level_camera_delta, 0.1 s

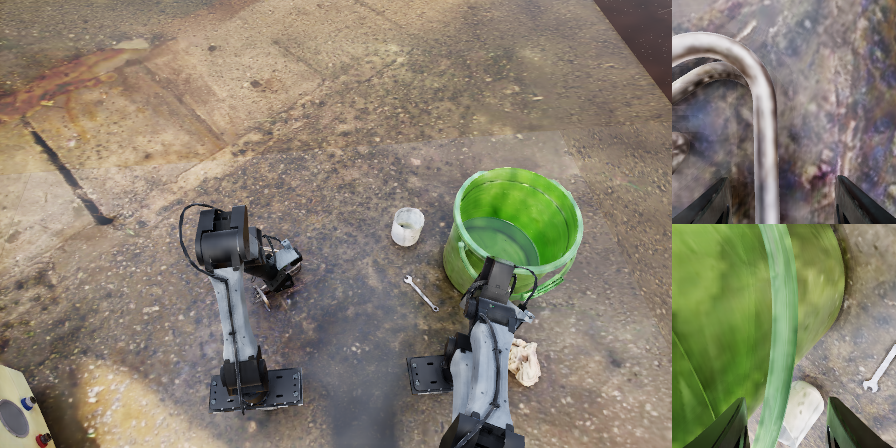R 338 916 365, 30 79 54, -53 60 -59, 39. L -178 1140 491, 41 90 14, 60 -14 -79, 51. Camera 1161, -2 86 52, 100 2 0

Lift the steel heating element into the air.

R494457492498501494501 L502511507503499502499
